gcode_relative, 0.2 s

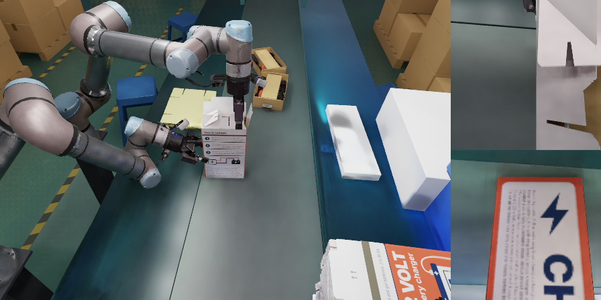R 607 210 111, 90 8 -42, -9 100 0, 69. L 728 187 306, 6 -17 -98, -11 98 -17, 87. Camera 789 -594 961, -10 70 -71, 99 14 0

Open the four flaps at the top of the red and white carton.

T1 G91 G1 X0.0 Y0.0 Z0.0 A0.0 B0.0 C0.0 S28.7
T2 G91 G1 X0.9 Y-9.4 Z7.3 A0.0 B0.0 C0.0 S87.6
